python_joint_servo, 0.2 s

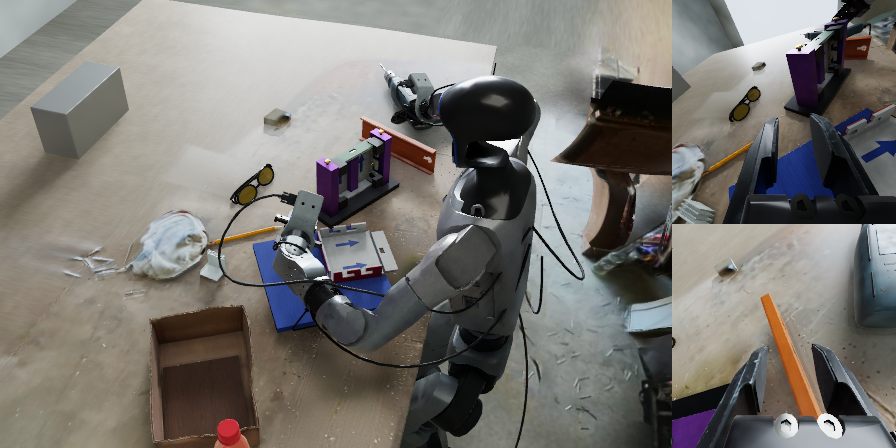R joints 5 -81 0 20 112 21 -12, 284 -462 105, 70 -36 -62, -61 -75 -26, 37. L joints -48 42 -39 8 -33 2 -41, 340 -21 138, 28 -94 -22, -94 -22 -26, 24. Camera -112 938 1047, 28 -70 -66, -93 -38 0
right.servo_j([0.083, -1.420, -0.004, 0.353, 1.951, 0.365, -0.216])
right.gripper.move(0.037)
left.servo_j([-0.831, 0.733, -0.687, 0.133, -0.581, 0.040, -0.724])
left.gripper.move(0.024)

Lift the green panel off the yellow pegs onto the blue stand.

right.servo_j([0.246, -1.236, -0.223, 0.029, 1.945, 0.034, -0.456])
right.gripper.move(0.031)
